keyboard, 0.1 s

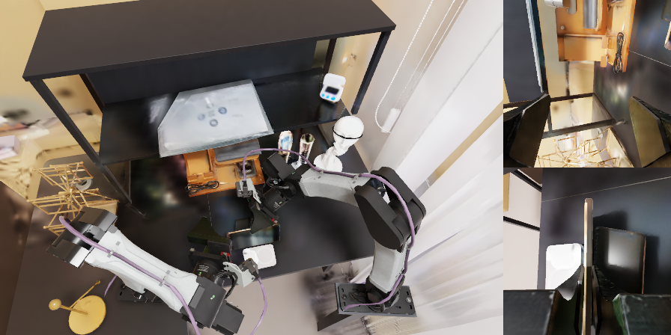R 0 801 335, -75 53 -39, -19 39 90, 8. L -110 685 271, 25 28 93, 7 95 -30, 86. Camera 874, 0 82 57, 100 0 0

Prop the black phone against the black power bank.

R> x8
